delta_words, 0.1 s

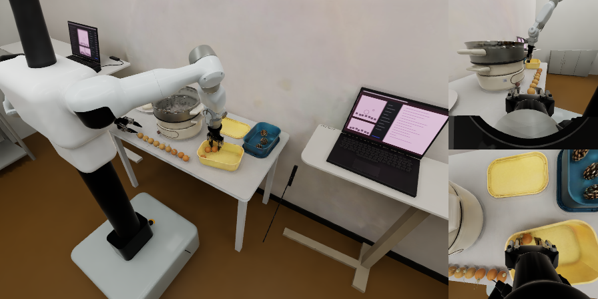R -51 882 971, -3 98 17, 84 12 -53, 49. L -519 844 1100, 92 31 -23, -24 0 -97, 57. Camera 913, 0 68 74, 100 0 0

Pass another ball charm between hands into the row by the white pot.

R left 1 down 1 away 1 tipaway 0 open 1 L right 17 up 15 near 16 ccw 1 open 1
